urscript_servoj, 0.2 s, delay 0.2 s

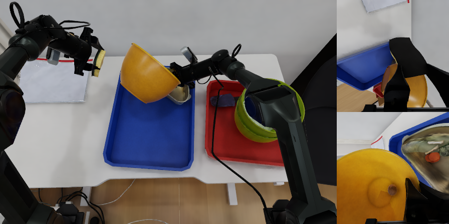R joints 16 152 -118 66 57 -14, 496 12 144, 8 81 -58, -10 -58 -81, 8. L joints 1 116 -95 -22 50 -61, 499 246 275, 37 -30 -88, 87 -22 44, 55. Camera 7 17 849, 45 -1 -89, -1 -100 0
servoj([0.2743, 2.6603, -2.0589, 1.1490, 1.0033, -0.2495]) # right
rq_move(234) # right
servoj([0.0139, 2.0171, -1.6527, -0.3870, 0.8655, -1.0706]) # left
rq_move(116) # left

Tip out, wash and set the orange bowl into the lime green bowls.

servoj([0.2391, 2.7235, -2.0427, 1.3171, 1.1068, 0.0387]) # right
rq_move(255) # right
rq_move(209) # left
